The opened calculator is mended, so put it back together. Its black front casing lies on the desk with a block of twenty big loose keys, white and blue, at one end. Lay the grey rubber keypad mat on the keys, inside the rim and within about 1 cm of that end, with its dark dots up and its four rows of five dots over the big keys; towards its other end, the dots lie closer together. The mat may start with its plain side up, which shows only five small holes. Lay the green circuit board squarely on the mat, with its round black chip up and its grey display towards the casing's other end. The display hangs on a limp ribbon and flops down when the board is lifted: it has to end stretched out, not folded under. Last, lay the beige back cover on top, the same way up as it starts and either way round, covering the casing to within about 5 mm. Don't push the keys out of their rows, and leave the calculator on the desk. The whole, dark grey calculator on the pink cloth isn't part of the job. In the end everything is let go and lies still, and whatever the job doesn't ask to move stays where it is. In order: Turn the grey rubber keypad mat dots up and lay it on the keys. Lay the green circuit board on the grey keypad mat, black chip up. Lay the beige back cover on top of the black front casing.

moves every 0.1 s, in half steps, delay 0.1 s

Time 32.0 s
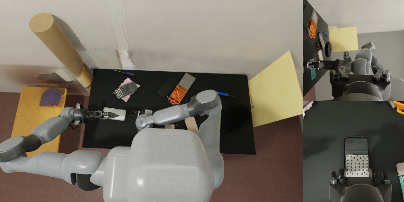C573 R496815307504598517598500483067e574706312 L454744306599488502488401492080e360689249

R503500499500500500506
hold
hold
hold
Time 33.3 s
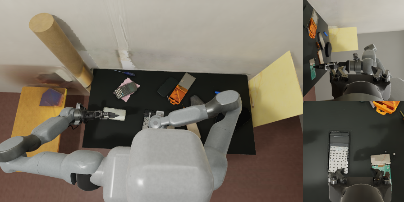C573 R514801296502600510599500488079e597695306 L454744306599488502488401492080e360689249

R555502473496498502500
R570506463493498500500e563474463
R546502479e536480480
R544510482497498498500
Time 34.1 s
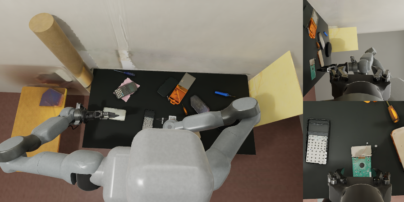C573 R531806287501600504600499492079e611691297 L454744306599488502488401492080e360689249

R520518487494498501500
R519520488
R517518496
R512514496
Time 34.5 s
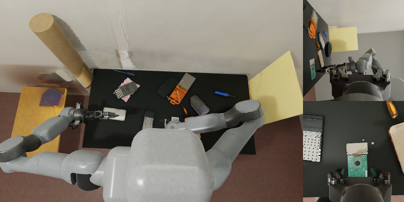C573 R534809285500600502600500493079e613691294 L454744306599488502488401492080e360689249

R508512498498498499500
R506512499
R504514500497500501500
R502514497
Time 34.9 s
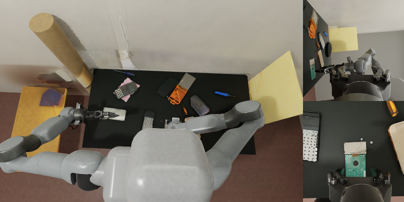C573 R535811284500600501600500494079e613691294 L454744306599488502488401492080e360689249

R504510500
R503504499
hold
hold
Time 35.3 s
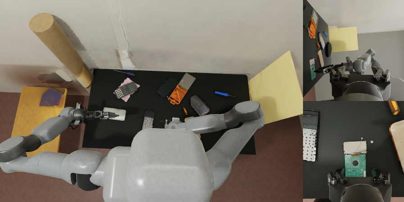C573 R535813284500600500600500494079e613692294 L454744306599488502488401492080e360689249

hold
R497506501
R494508499500498500500
R491510499
R493510500
R497512501
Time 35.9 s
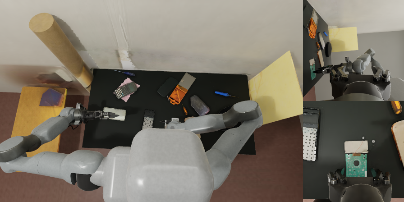C573 R534815284500600500600500495079e612693294 L454744306599488502488401492080e360689249

R497514501
R500514500
R499514502
R499510502
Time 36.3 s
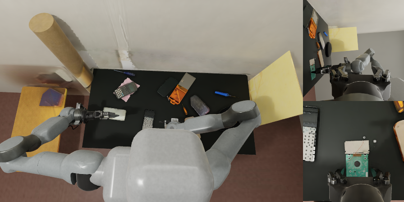C573 R534817284500600500600500495079e611694295 L454744306599488502488401492080e360689249

R500506500
R500506500
R500506500
R499506502
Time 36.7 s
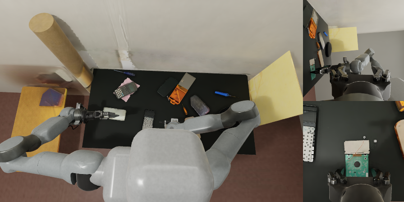C573 R534818284500600500600500495079e611695295 L454744306599488502488401492080e360689249

R500500500
hold
R500498500
R500496500
R500498500
R502498501
hold
R502498501500500500494
R502498501500500500494
R501498498500500500487
R501498498500500500487
